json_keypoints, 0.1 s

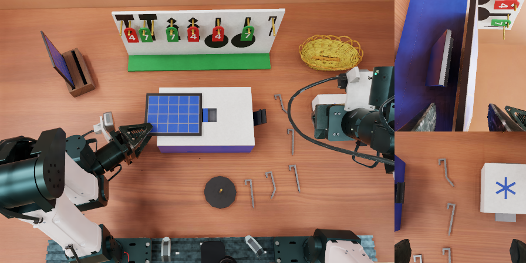R 279 -259 215, 50 2 -87, 3 -100 0, 81. L 297 161 83, 62 -77 -16, 10 -12 99, 44. Camera 56 26 795, 32 1 -95, -1 -100 -1
{"right": {"points": [218.9, -260.7, 319.5, 277.2, -208.4, 215.7, 279.9, -309.0, 215.2]}, "left": {"points": [223.5, 253.3, 101.8, 300.8, 157.0, 114.1, 294.2, 164.7, 51.3]}}

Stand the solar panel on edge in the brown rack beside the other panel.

{"right": {"points": [218.9, -260.7, 319.5, 277.2, -208.6, 215.6, 279.9, -308.8, 215.2]}, "left": {"points": [223.5, 253.3, 101.8, 299.7, 158.2, 103.9, 295.2, 163.4, 61.3]}}
